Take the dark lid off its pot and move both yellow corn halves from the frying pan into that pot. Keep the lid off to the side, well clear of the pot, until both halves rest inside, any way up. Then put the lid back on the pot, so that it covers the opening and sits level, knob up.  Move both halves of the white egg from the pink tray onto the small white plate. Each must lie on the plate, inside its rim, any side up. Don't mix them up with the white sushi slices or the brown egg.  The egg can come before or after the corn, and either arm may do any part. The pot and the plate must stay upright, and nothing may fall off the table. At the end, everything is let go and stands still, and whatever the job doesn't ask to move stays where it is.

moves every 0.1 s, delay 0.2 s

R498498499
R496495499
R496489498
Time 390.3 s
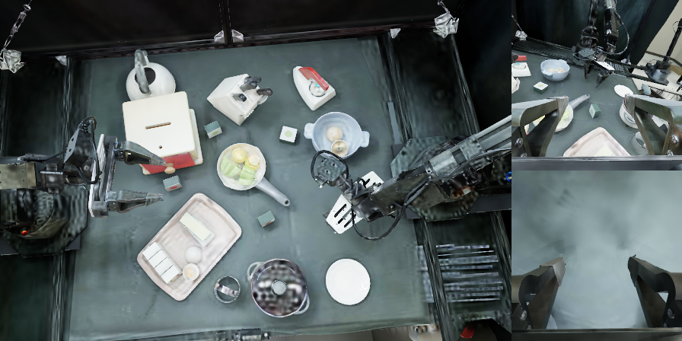C575 R545725287485598516428500431067 L462666290598520500495529596066

R494483497
R494486496
R494484496
R496481497
R497480497
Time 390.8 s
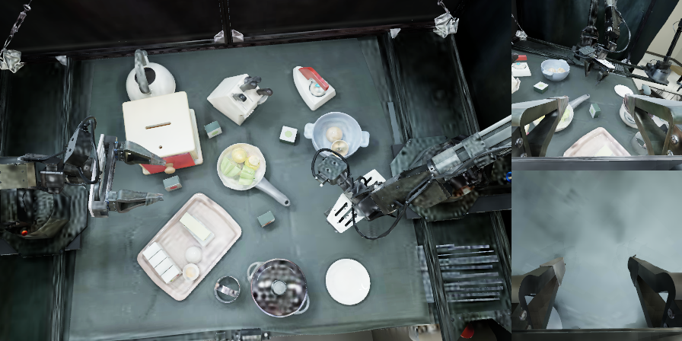C575 R546723288488598517428503431067 L462666290598520500494529596066

R496480497499500502479
R495479497499499502479
R494481496499499502489
R494480496499499503500
R494479496499499503500
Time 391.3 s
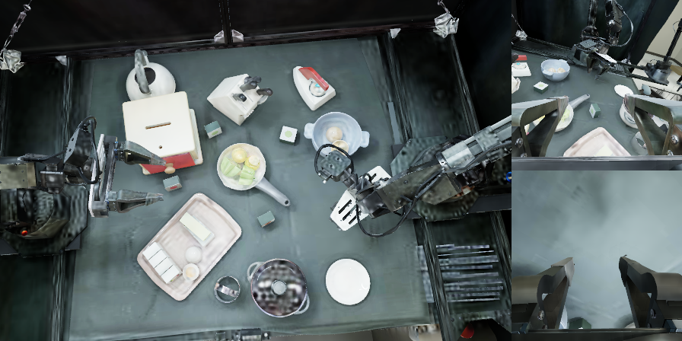C575 R547717288488598517427503431047 L462666290598520500494529596066

R493480495498499503500
R494486495499499502500
R494491495
R493493496499499503500
R494494496499499503500
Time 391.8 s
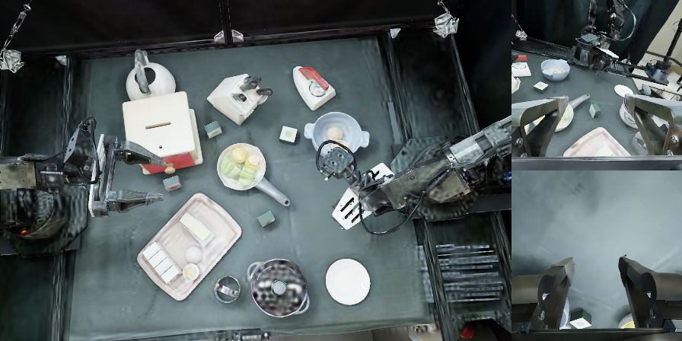C575 R547712288488598517427503431047 L462666290598520500494529596066

R494494496499499503500
R494494496499498502500
R495494497
R497497498
R499498498
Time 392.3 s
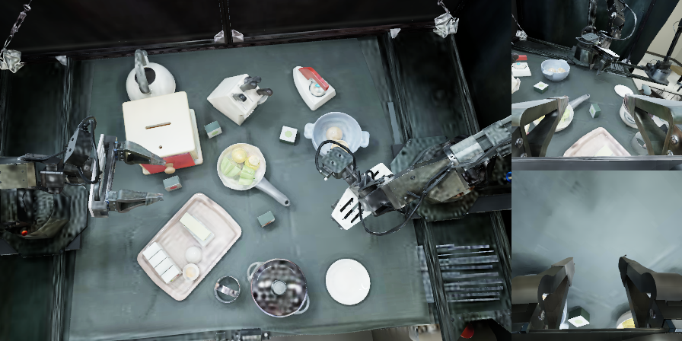C575 R545711287487598516428501431047 L462666290598520500494529596066

R499499498
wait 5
R498499499
R492497494499501499500
R483493486499502498500
R475489477498503497500
R469488469497504496500
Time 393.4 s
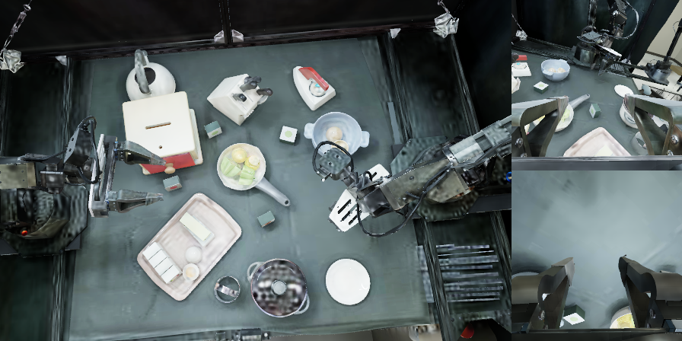C575 R543709285486598515428500431047 L462666290598520500494529596066

R464487463496505495500
R462488458496505494500
R462490455495505494500
R462492453495505494500
R465496454496505494500
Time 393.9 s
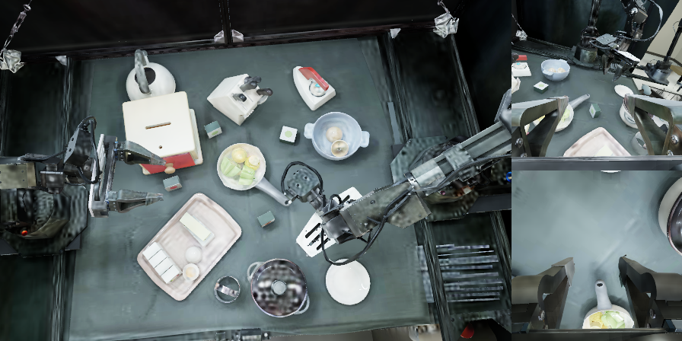C575 R528704271494599511424502435047 L462666290598520500494529596066

R469497456496504494500
R474499460496503495500
R479499466496503496500
R484500474497502497500
R490499482498501498500
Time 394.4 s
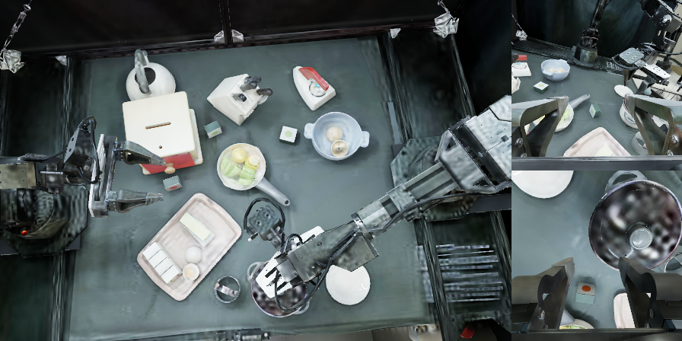C575 R514703251503600505421506439047 L462667290598520500494529596066

R496498491
R499497496
R499497499
R500497499
R499496499
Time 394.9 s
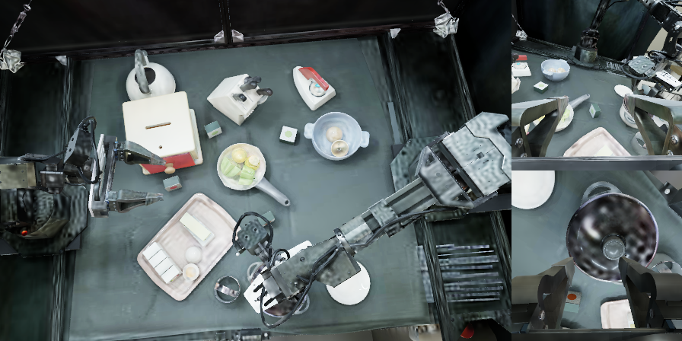C575 R511704246506600503421507439047 L462667290598520500494529596066

R500497499
R499497499
hold
R500498500
R500498500
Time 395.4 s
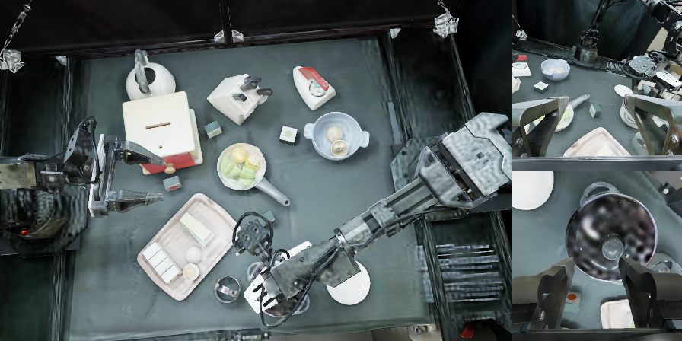C575 R511704246506600503421507439047 L462666290598520500494529596066

R500498500
R500498500
R500498500
hold
hold
R500498500
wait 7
R499501496
R498502493
R498503491
R498506490
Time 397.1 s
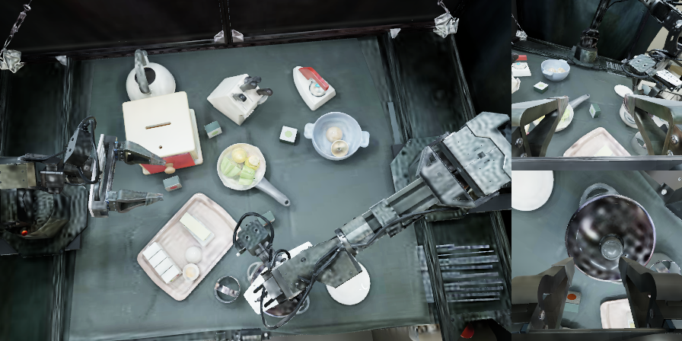C575 R511703245505600503420506440047 L462666290598520500494529596066

R498510492
R498510495
R498511497
R498513498
R498513500
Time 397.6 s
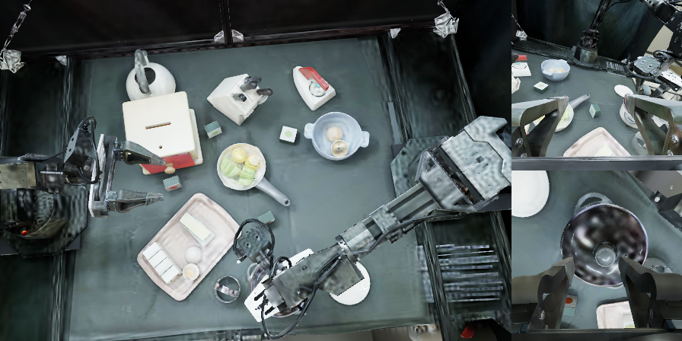C575 R511703242505600502421505439047 L462666290598520500494529596066

R499514500
R500514501
R501515501
R501516502
R502516502
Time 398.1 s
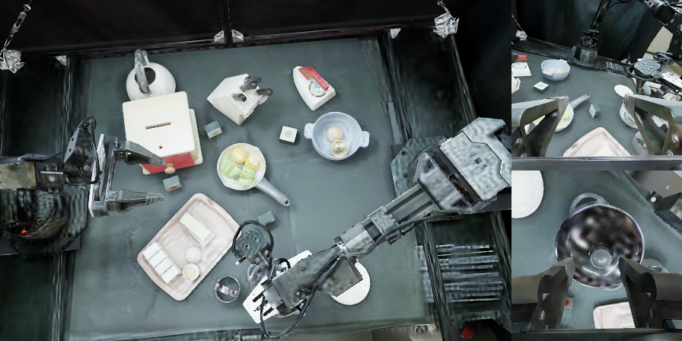C575 R510704241504600502421504439047 L462666290598520500494529596066

R501515502
R502515502
R501515502
R501516502501501497500
R500515502
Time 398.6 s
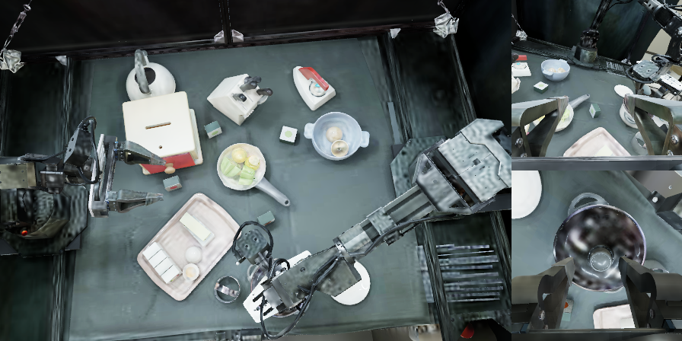C575 R510706241504600502421504439047 L462666290598520500494529596066

R501514502
R500513502
R499514502
R499514501
R498513502
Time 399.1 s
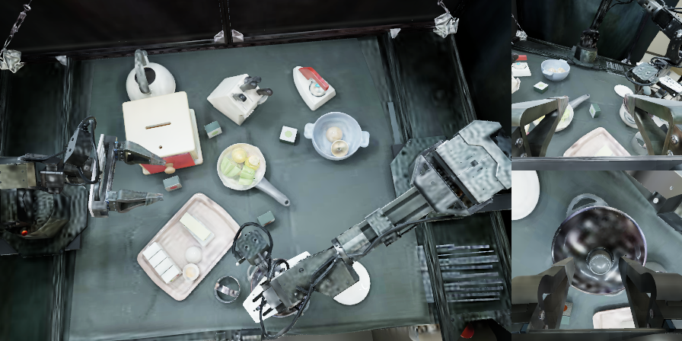C575 R510708241504600501420504440047 L462666290598520500494529596066

R499510502
R499509501
R499509501
R499509502
R499506502
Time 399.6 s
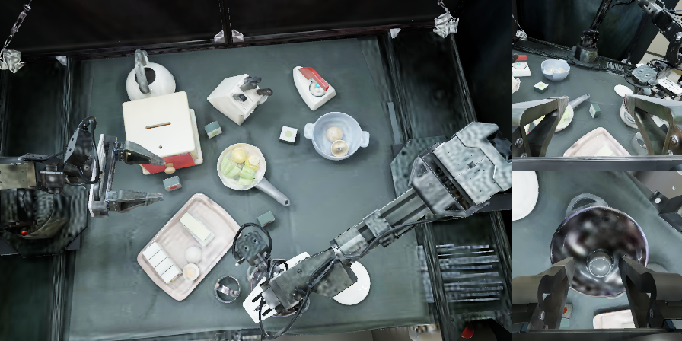C575 R510709241505600502420505440047 L462666290598520500494529596066

R499503501
R499502501
hold
hold
R498499501
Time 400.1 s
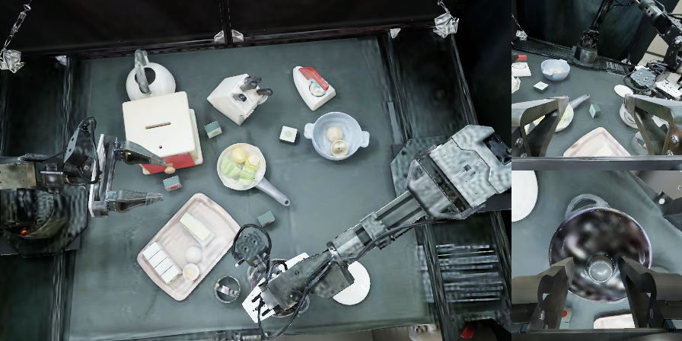C575 R510711241506600502420506440047 L462666290598520500494529596066

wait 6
R501500499500499500460
R500500499500499500460
R500500500500500500469
R501500499500500500476
R501500500500500500476
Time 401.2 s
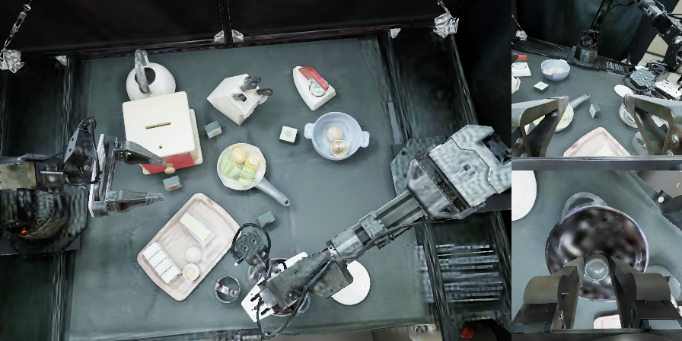C575 R510711241506600502420506440026 L462666290598520500494529596066

R501500499500500500476
R499499499
R499498499
R498498499
R498497498
R499496498
R500494499
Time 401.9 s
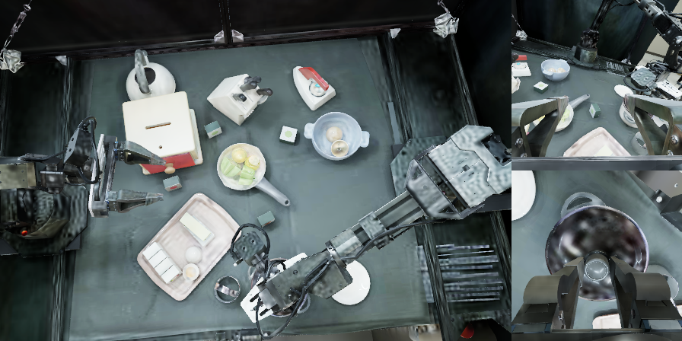C575 R509710241506600502420506440026 L462667290598520500494529596066

R502490500
R503485501
R502485501
R501484500
R500481499
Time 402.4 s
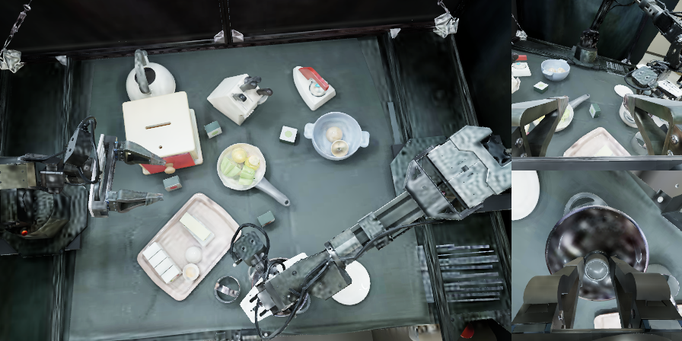C575 R510709241508600503420508440026 L462667290598520500494529596066

R499483499
R499486499
R499488499
R499489499
R499490499
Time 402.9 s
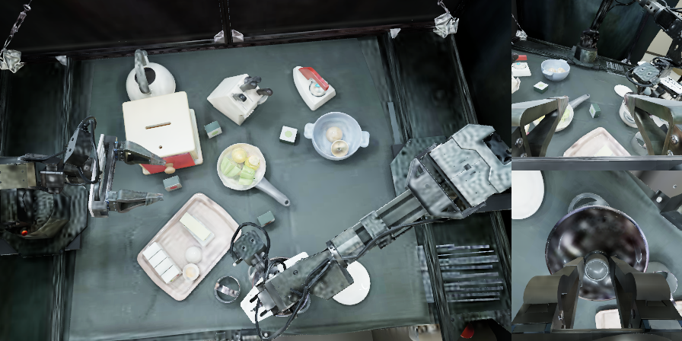C575 R510707241508600503420508440026 L462667290598520500494529596066

R499490499
R500492499
R500495499
R500498499
hold
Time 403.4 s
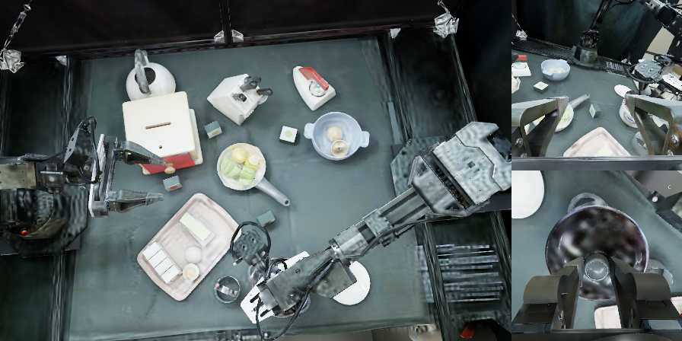C575 R509704241506600502420507440026 L462667290598520500494529596066

hold
R503499501
R512497502500498500490
R525495503501496500490
R540495504501495499490
R552497507501493499490
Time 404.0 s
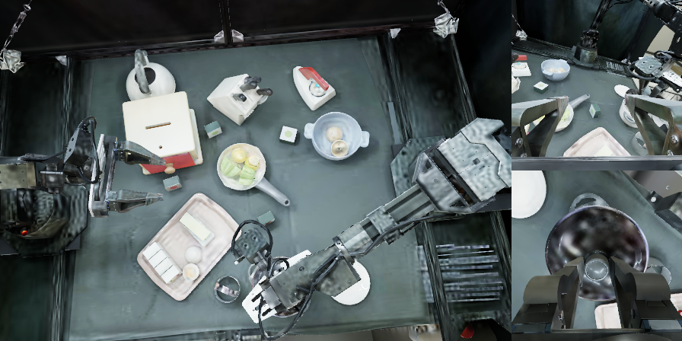C575 R511702242505600502420505440026 L462667290598520500494529596066

R561499512501492499490
R567503518501492499490
R570507523501492498490
R571512527501491498490
R568517531502491498490
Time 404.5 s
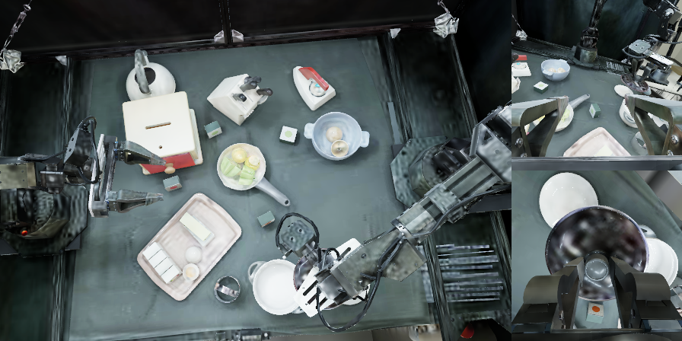C575 R534698246504600502427504432026 L462667290598520500494529596066

R564522532502492498490
R557524531502493497490
R548525529503493497490
R539524525503495497490
R526520517503496497490
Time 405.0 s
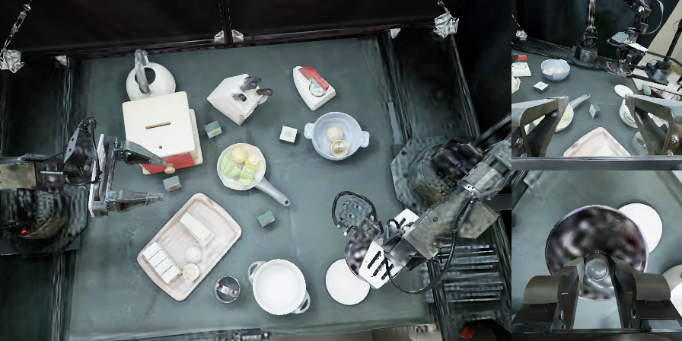C575 R560701258502600501434502425026 L462667290598520500494529596066

R514515510503498497490
R508512506504499497490
R506511504504499497490
R505511504504499497490
R505511504504499496490
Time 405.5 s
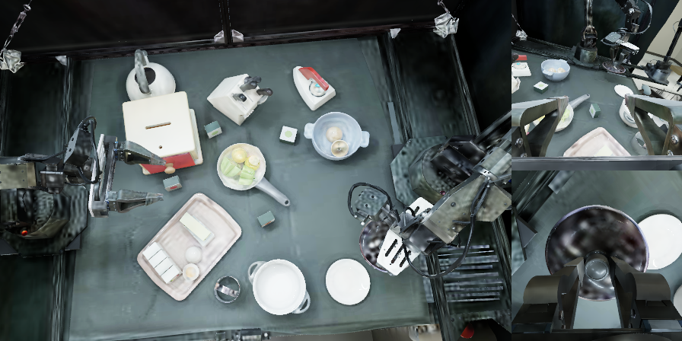C575 R567704263502600501437502422026 L462667290598520500494529596066

R505511504504499496490
R504509503503500497490
R503506502
R502504501
hold
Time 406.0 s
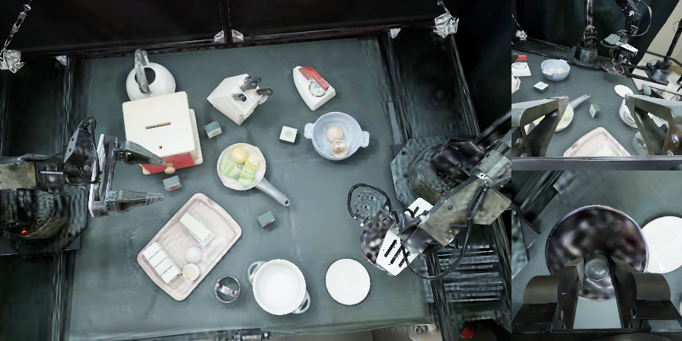C575 R569706264504600503438505422026 L462667290598520500494529596066

hold
hold
hold
L500489500500500500470
L500478500500500500470
L501467501502500499482
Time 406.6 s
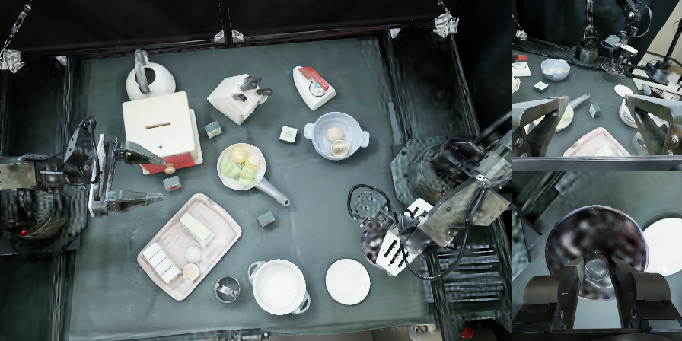C575 R569707264505600504438506422026 L462667290598521500494530595060

L501462501504500498500
L501461502505500498500
L501462502506500499500
L501461502506501499500
L500460501507501498500
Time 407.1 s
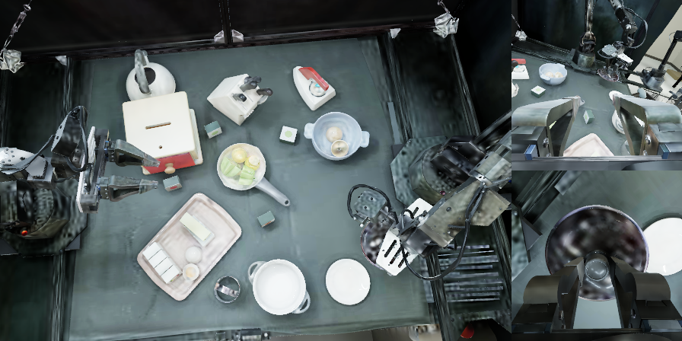C575 R569707264505600504438506422026 L462655290598521500493534594037

L500471503507500498500
L500483503506500498500
L500490501503500498500
L501492501
L501492501
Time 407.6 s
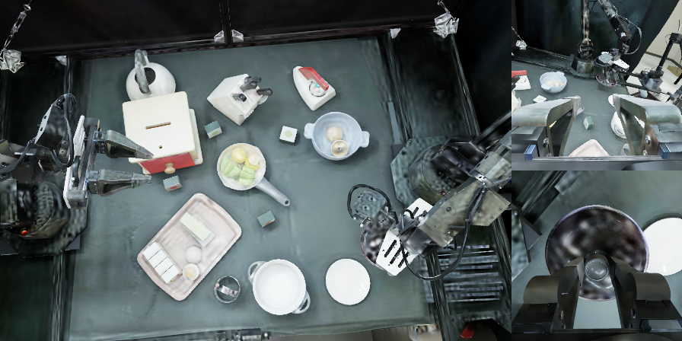C575 R569707264505600504438506422026 L462646289598522499495530595037

L501491501
L500493501
L500496501
L500497500
hold
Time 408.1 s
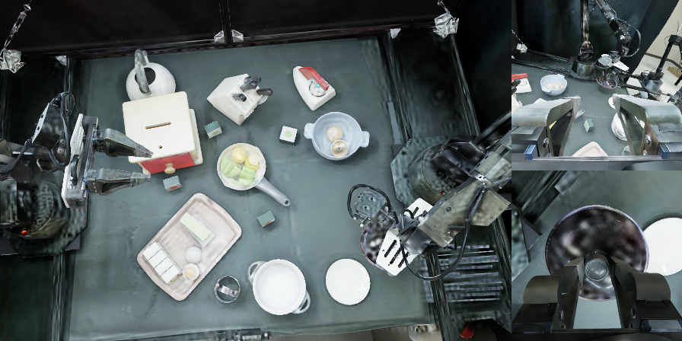C575 R569707264505600504438506422026 L462644290598520499495529596037

hold
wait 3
L501499501
L502498502502500499500
L504497503503499499500
L505496506503498499500
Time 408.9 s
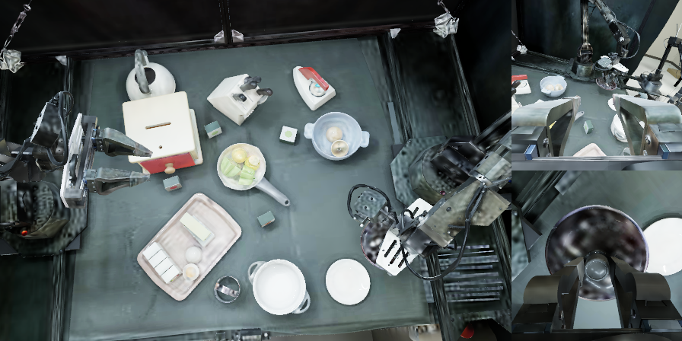C575 R569707264505600504438506422026 L462643289598519499495529596037

L507495507504498498500
L508495508505498498500
L509493509506497498500
L509493511506497498500
L510493512507497498500
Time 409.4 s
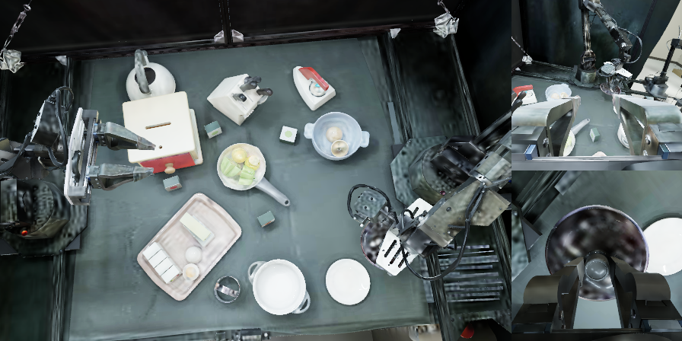C575 R569707264505600504438506422026 L464640292599516503494522597037

L511491514508496498500
L512492517508494498500
L512492518509494498500
L512492520510493499500
L512492520510494499500
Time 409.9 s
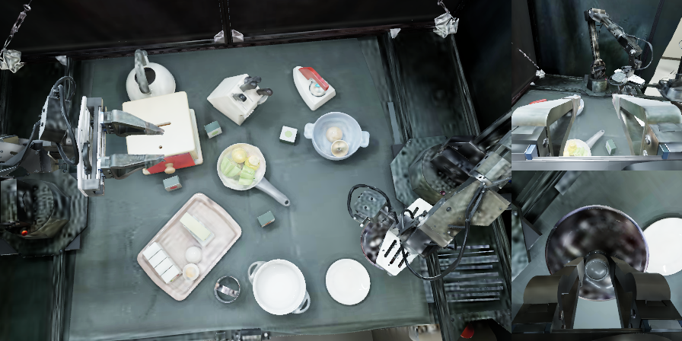C575 R569707264505600504438506422026 L469637297599512510489510599037

L513494522511493500500
L513494524512492501500
L512495526512491502500
L511496528513490503500
L511497529513490504500
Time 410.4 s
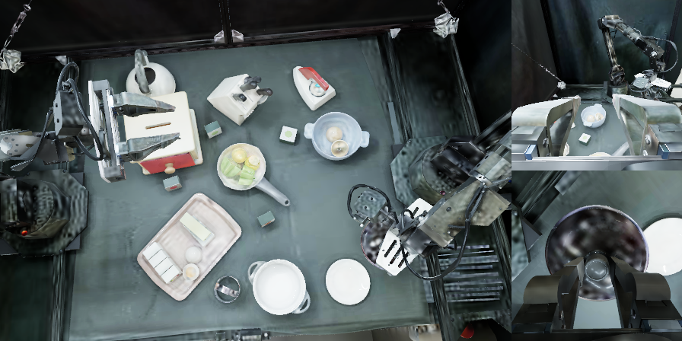C575 R569707264505600504438506422026 L474633305597509521480493598037

L511500529511489506500
L510502529510489507500
L509505529509489508500
L509507529509490509500
L508508528510490510500
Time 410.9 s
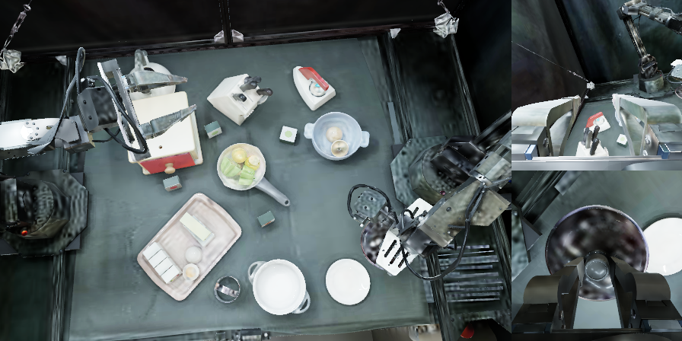C575 R569707264505600504438506422026 L480633316592512537468469590037

L507511529510490512500
L506513528510491514500
L505515527509491515500
L503517526509492516500
L503520524508493518500
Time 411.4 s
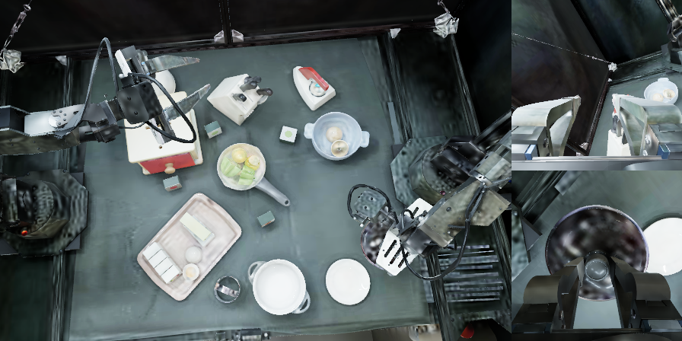C575 R569707264505600504438506422026 L484640328583521552465448578037

L502522523508494519500
L502523521506495519500
L500524519506496520500
L500526516505498521500
L499527514504499522500
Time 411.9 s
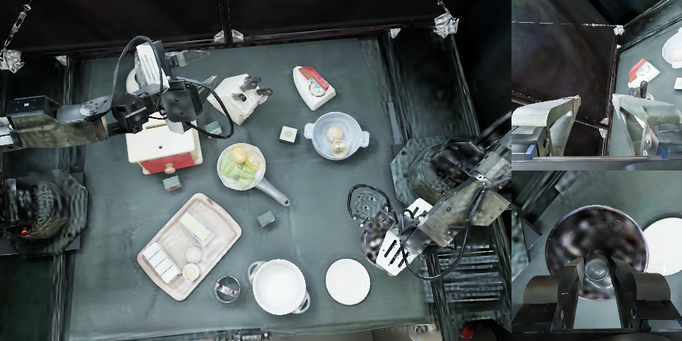C575 R569707264505600504438506422026 L486651338569538562479428567037

L499527512502500523500
L498527510501501522500
L497528507500503522500
L498529504499505522500
L498528502498506522500
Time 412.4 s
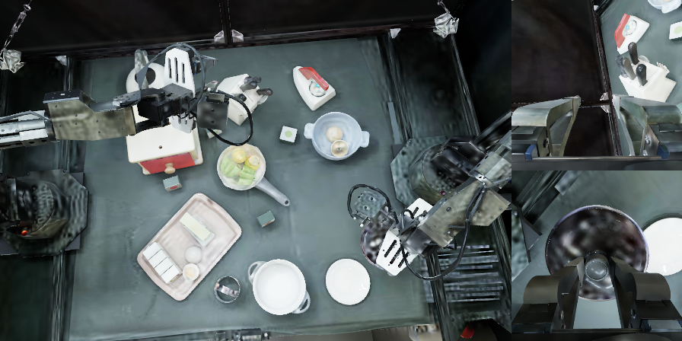C575 R569707264505600504438506422026 L485667342552558563510422562037

L498527500497507521500
L498527498496508520500
L497526497495509520500
L497525495495510519500
L498524493494511518500
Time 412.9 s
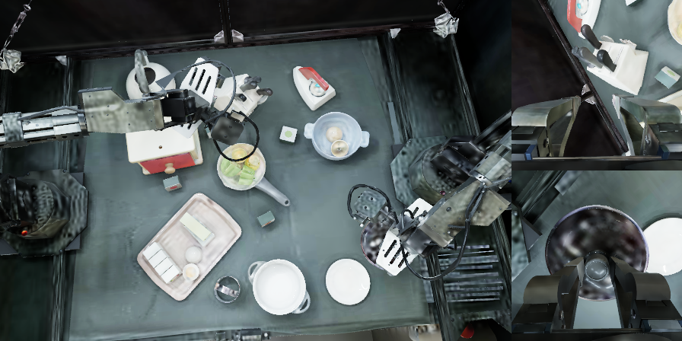C575 R569707264505600504438506422026 L484683340535576555546435561037

L498523490493512516500
L498521489492513515500
L498519489492513514500
L498518489491513513500
L498517488491513512500
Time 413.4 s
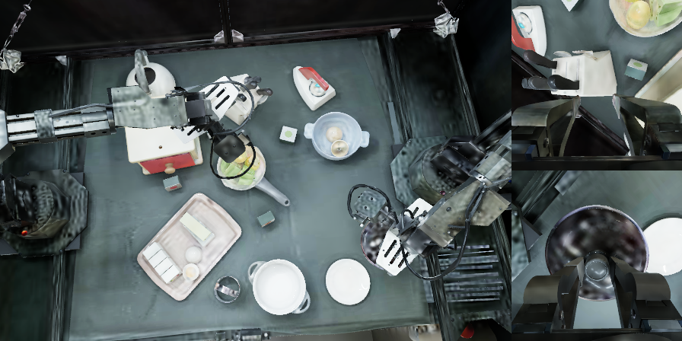C575 R569707264505600504438506422026 L481696334520589540574460553037

L499515488491513510500
L499514487491512509500
L500512487491512508500
L500510488491512507500
L499509489491511506500
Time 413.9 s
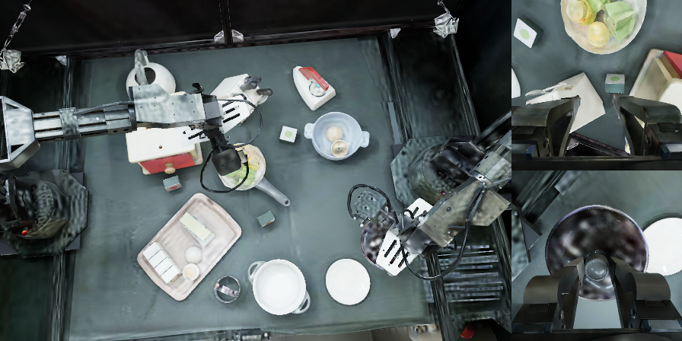C575 R569707264505600504438506422026 L480704326508597524591483538037

L499507490491510505500
L500505490492509504500
L500504491493509503500
L500503492493508502500
L500501493494507501500
